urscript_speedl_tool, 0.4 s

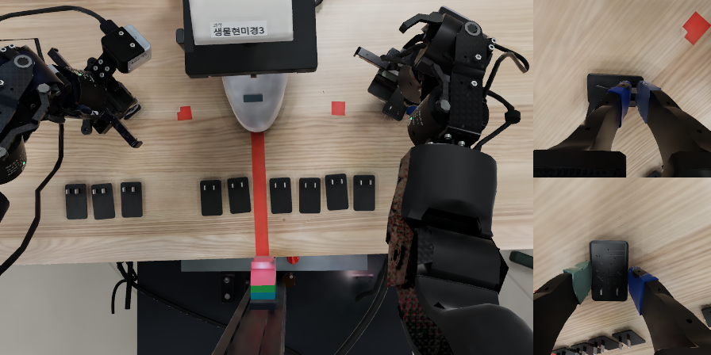R 158 697 142, -4 100 -4, 87 1 -49, 29. L -212 686 142, 24 96 10, 68 -9 -73, 6. Camera 714, -3 100 5, 100 3 0

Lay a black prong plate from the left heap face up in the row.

speedl(in_tool([-0.003, -0.001, 0.003, 0.00, 0.00, 0.00]), a=5) # right
rq_move(192) # right
speedl(in_tool([0.023, 0.013, -0.041, -0.01, -0.02, -0.01]), a=5) # left
rq_move(251) # left
